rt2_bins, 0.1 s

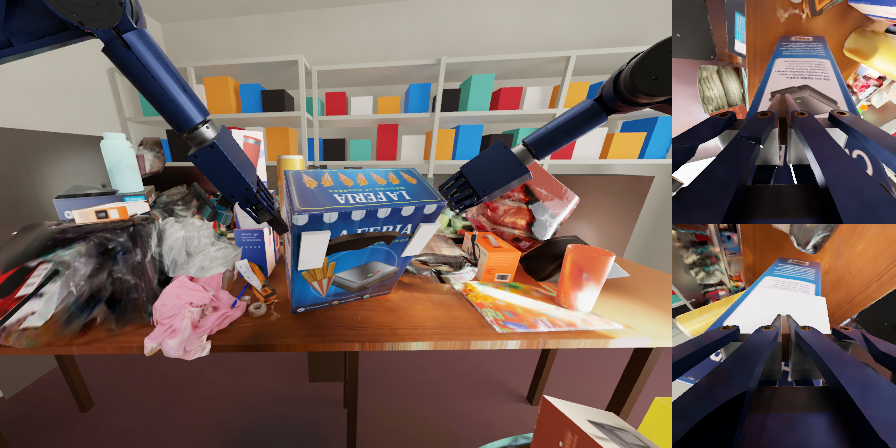R 486 -222 286, 42 64 -64, -69 -24 -69, 0. L 394 99 283, 44 -37 -82, 90 25 37, 0. Base. Camera 2 1 401, 96 -2 -28, -2 -100 -1

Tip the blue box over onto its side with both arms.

0 124 127 127 128 130 128 255 124 127 127 127 131 128 255 128 128 128
